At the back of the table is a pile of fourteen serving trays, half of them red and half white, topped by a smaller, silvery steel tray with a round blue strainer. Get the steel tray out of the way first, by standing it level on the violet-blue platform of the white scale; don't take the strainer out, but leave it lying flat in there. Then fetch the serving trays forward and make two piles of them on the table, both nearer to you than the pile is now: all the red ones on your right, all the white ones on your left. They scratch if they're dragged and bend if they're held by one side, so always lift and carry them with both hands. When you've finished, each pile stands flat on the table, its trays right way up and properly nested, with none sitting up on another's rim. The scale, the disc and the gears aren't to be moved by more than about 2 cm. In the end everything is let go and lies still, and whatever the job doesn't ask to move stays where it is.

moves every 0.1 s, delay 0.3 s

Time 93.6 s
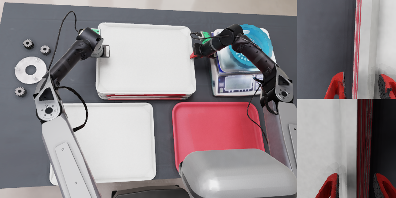C573 R581723363473596507596527501024 L471724360499596527600500503024

R497499499
R496499499
R497500499
R498499499
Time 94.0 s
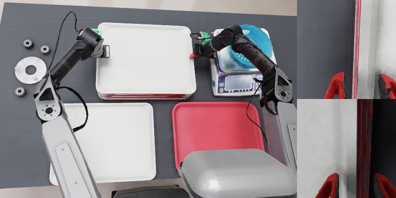C573 R581724363473596507596527501024 L471724360499596527600500503024

hold
hold
hold
hold
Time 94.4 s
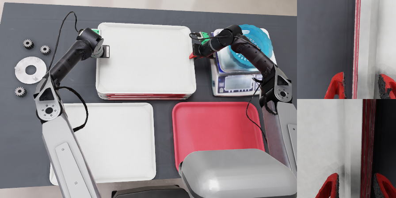C573 R580724363472596507596527502024 L471724360499596527600500503024

R500500500500500500476 L500500500500500500475
R500500500500500500476 L500500500500500500475
R500500500500500500488 L500500500500500500488
R501500500500500500493 L499500500500500500491
R500500500500500500493 L500500500500500500491
R500500500500500500493 L499500500500500500491
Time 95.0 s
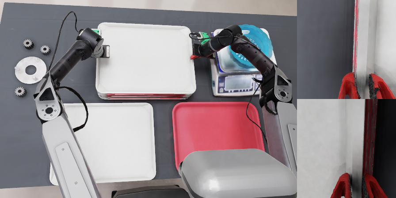C573 R580724363472596507596528502008 L471724360499596527600500503010

R500498500 L499498500
R500495500 L499495500
R500491500 L500491500
R499487501 L500487500
R499481501 L499482501
R500478502 L500479502
R500484502 L501485502
